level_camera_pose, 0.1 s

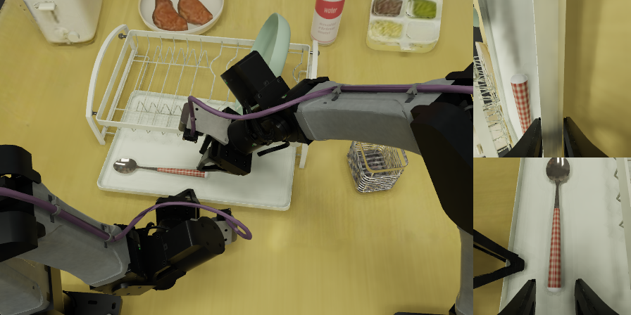R -79 628 348, -69 72 1, 10 8 99, 28. L -112 681 296, 12 53 84, -7 85 -52, 14. Camera 708, -3 87 49, 100 4 0
R480657337431572501510508599028 L472670324512553584493585448014

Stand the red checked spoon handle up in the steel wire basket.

R477662338430571506515507599027 L472670324512553584493585448013
